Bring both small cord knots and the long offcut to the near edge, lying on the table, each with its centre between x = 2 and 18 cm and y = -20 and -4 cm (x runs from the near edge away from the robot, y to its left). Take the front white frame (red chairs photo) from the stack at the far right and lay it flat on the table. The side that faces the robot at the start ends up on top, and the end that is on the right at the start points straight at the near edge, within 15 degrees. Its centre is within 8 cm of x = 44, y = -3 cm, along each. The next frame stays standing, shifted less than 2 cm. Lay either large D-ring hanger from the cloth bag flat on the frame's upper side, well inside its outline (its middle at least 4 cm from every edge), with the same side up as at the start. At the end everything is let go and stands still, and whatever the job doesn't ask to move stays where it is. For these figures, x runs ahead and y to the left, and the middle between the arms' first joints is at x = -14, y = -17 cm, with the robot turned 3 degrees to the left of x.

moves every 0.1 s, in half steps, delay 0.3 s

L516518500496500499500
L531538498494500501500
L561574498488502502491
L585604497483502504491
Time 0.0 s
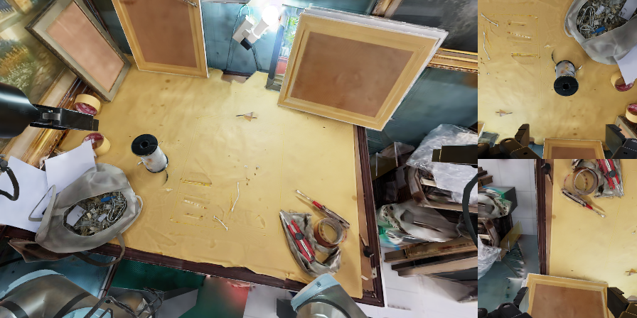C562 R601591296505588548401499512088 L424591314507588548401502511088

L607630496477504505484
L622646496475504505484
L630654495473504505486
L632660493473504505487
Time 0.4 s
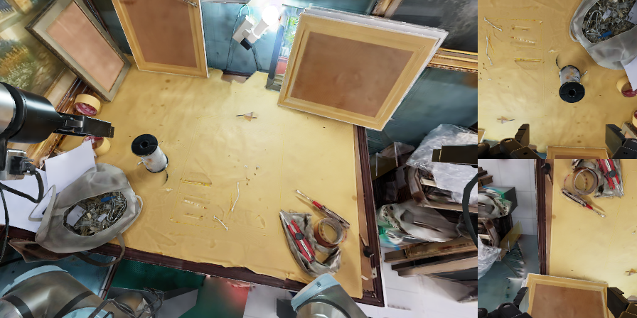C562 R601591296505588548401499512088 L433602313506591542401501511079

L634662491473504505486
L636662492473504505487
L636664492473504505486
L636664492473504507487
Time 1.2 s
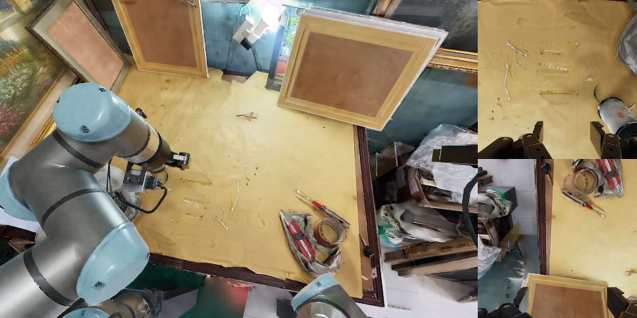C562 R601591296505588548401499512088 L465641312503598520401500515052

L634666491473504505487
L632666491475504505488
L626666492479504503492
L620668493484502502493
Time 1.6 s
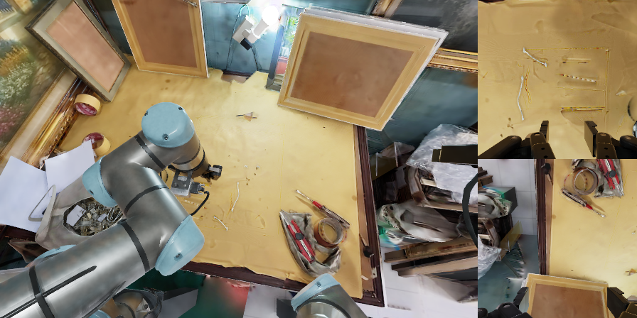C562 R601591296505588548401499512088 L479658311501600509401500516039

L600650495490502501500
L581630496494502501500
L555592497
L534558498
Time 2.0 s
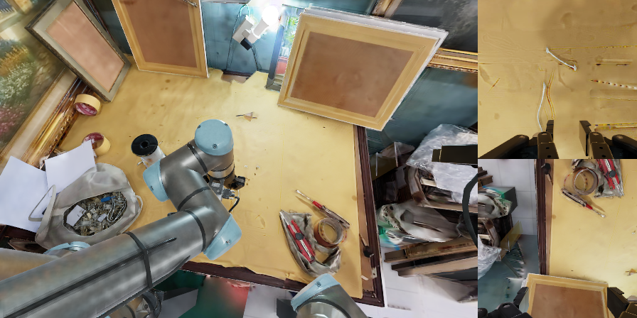C562 R601591296505588548401499512088 L495680311500600501402500518032

L520532499
L510514499
L506506501
hold
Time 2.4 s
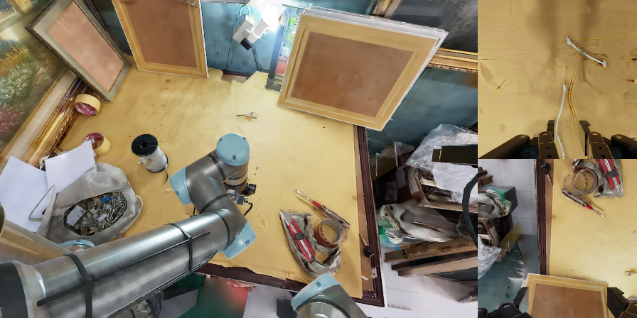C562 R601591296505588548401499512088 L500689310499600500402500518032

hold
hold
hold
hold
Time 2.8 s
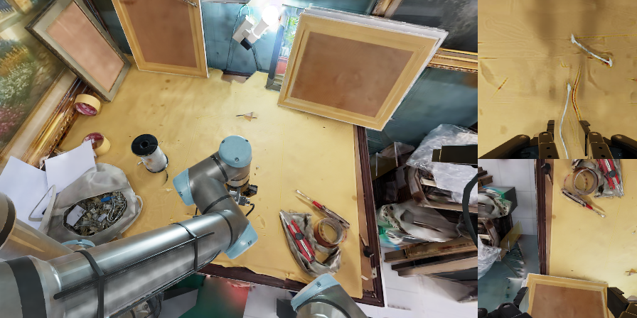C562 R601591296505588548401499512088 L501690310500600500402500518032

hold
L500508500500502500500
L502518500500506500500
L502526500500508500500
L502534498500506500500
L500532498
L500526498
L500520498
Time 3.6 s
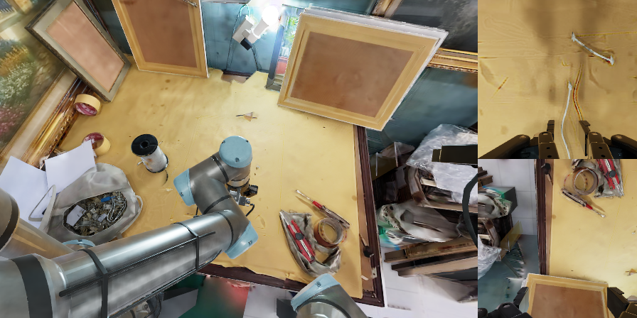C562 R601591296505588548401499512088 L501692311500600500402500520032

L498512498
L498508498
L498506498
L498504498
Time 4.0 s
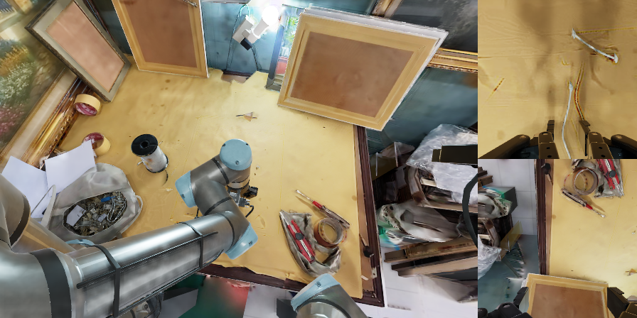C562 R601591296505588548401499512088 L501694311500600500402500521032

L500504498
L500502498500500500468
L500502500500500500468
L500500500500500500468
hold
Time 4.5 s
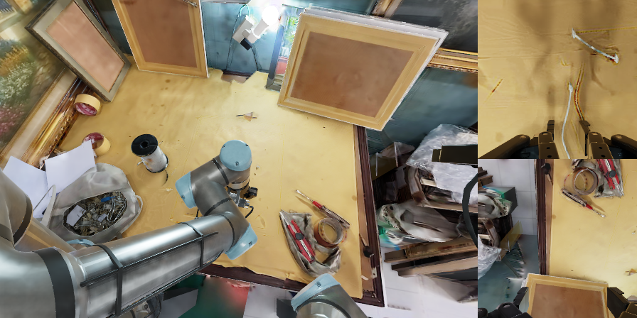C562 R601591296505588548401499512088 L501695310500600500402500521031

L500500500500500500484
L500500500500500500487
L500500500500500500487
L500478498500500500487
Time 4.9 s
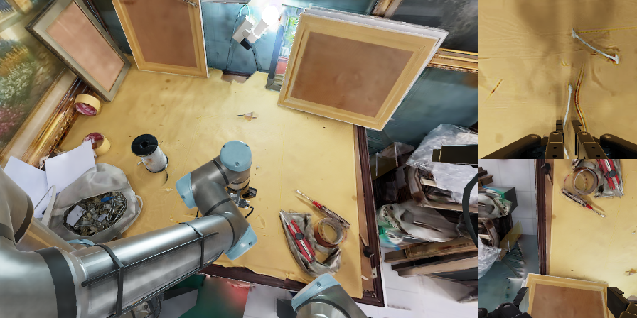C562 R601591296505588548401499512088 L501695310500600500402500521013

L501456496
L496444457
L492438420
L486452375
L480468342
L478482328
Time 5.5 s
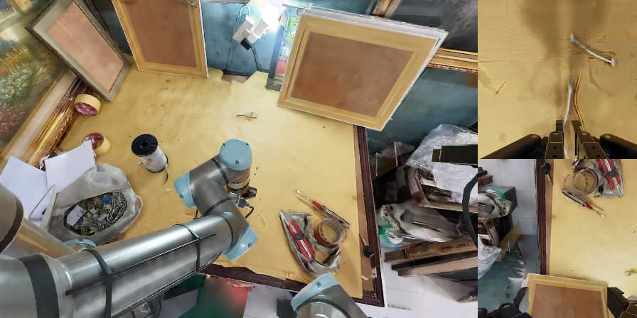C562 R601591296505588548401499512088 L501690308500600500402500521013

L477492324
L479510352
L483526381
L488542422
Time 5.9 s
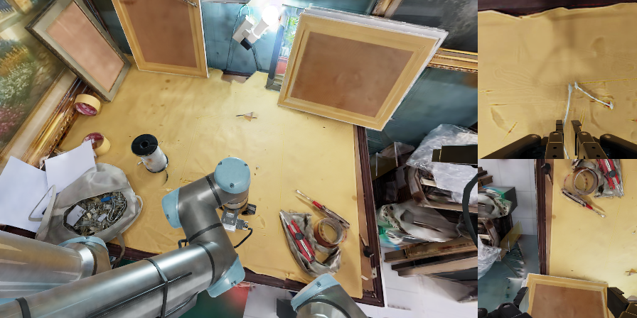C562 R601591296505588548401499512088 L499686286500600500402500521013

L494554453
L497546475
L498534488
L499520494500500500519
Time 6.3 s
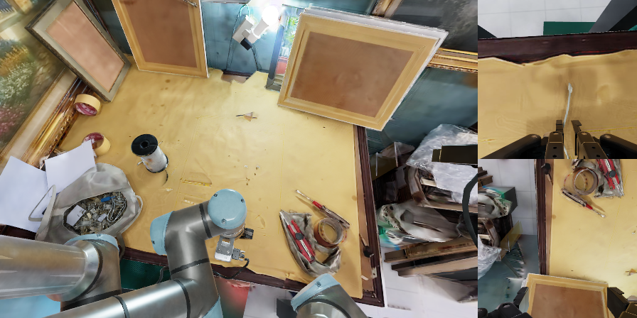C562 R601591296505588548401499512088 L497690275500600500402500521013

L500510498500500500519
L500504500500500500519
L500502500500500500519
L500500500500500500510
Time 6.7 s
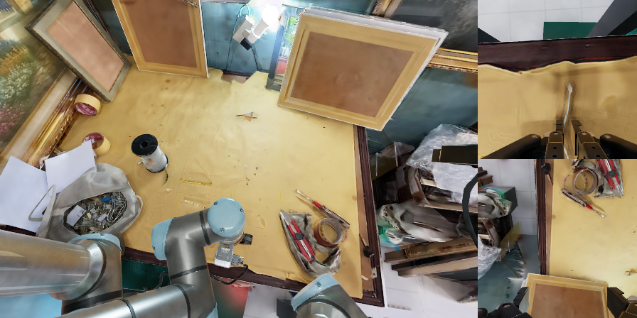C562 R601591296505588548401499512088 L497694274500600500402500521013

hold
hold
L501476504
L501454508
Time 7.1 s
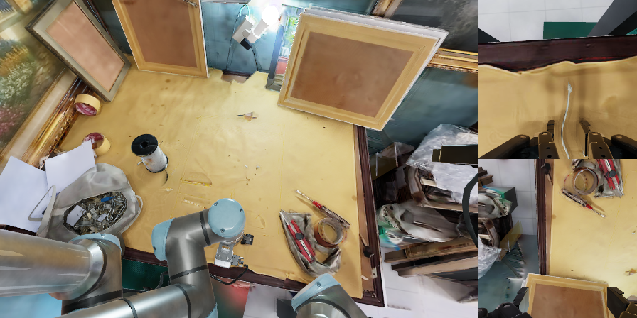C562 R601591296505588548401499512088 L497694274500600500402500521032

L511448554
L518452597500498500500
L526468643500496500500
L530484673
L534496692500494500500
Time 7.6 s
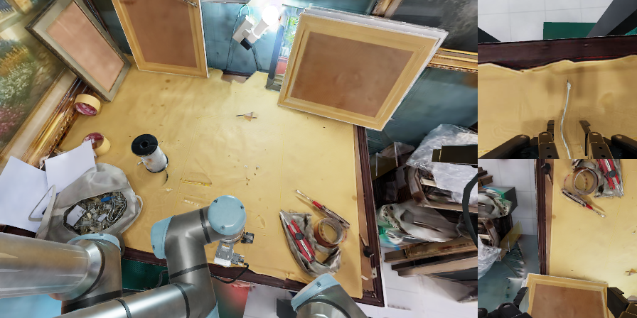C562 R601591296505588548401499512088 L498689277500600500402500521032

L534502702500494500500
L536506706500494500500
L535508708500494500500
L534508706500494500495
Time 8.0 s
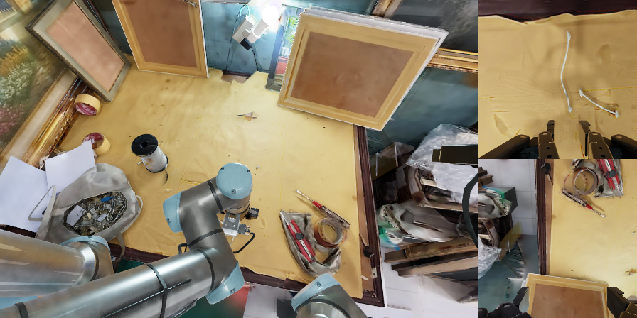C562 R601591296505588548401499512088 L502687300500600500402500519032

L532508704500494500495
L527508677500494500495
L523508652
L515506605
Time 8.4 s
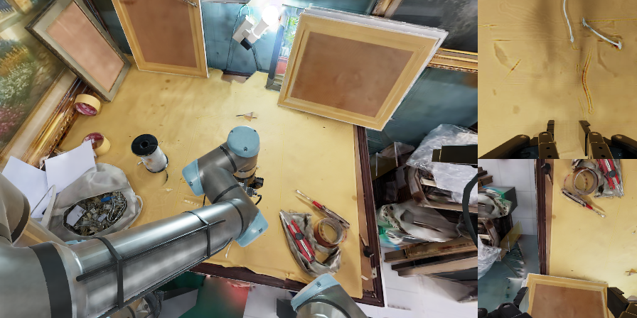C562 R601591296505588548401499512088 L507688322500600500401500517032

L509504568
L503502537
L502500518
L499500510
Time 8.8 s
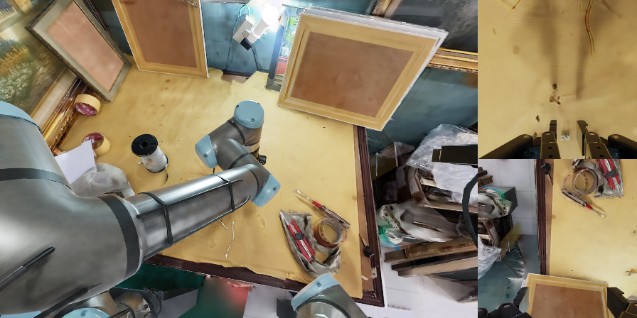C562 R601591296505588548401499512088 L509689339500600500401500515027

L499500506
hold
hold
hold
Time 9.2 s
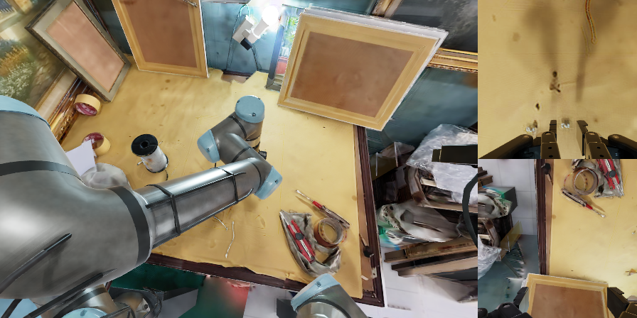C562 R601591296505588548401499512088 L510689341500600500401500515027

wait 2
L502510500
L504522502
L504530502
L504534502
L502530500
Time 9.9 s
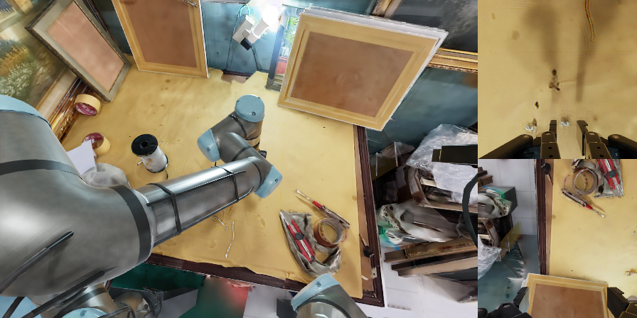C562 R601591296505588548401499512088 L510690341500600500401500515027

L500524500
L500516498
L500510498
L500506498
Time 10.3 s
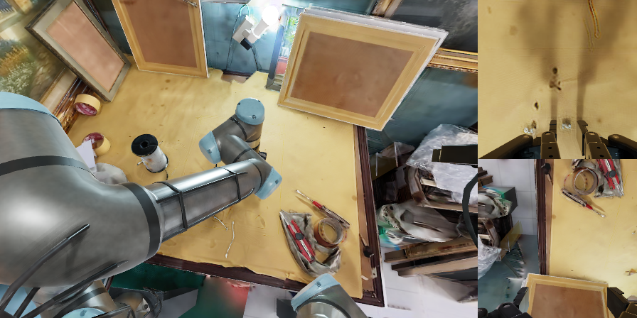C562 R601591296505588548401499512088 L510694342500600500401500515027

hold
L500502498500500500473
L500502498500500500473
L500500498500500500473
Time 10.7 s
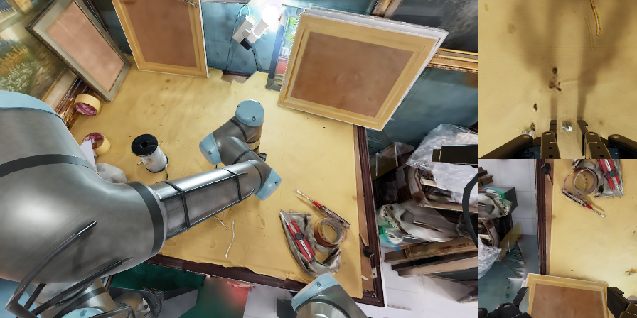C562 R601591296505588548401499512088 L510694342500600500401500515027

hold
L502500500500500500489
L502500500500500500490
L500500500500500500490
